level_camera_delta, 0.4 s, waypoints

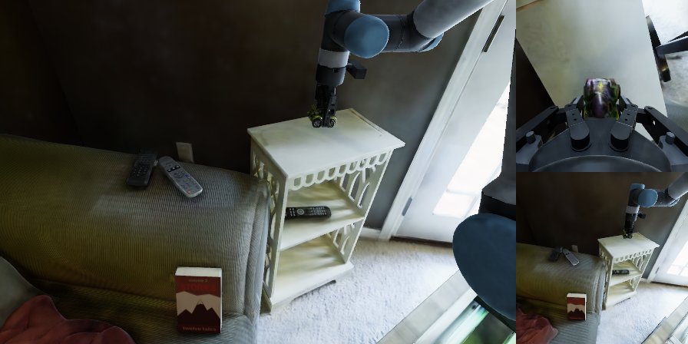R 205 378 765, 0 100 0, 7 0 -100, 61. Camera 441, 2 61 79, 100 -4 0

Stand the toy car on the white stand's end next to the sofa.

R415518498500530500460
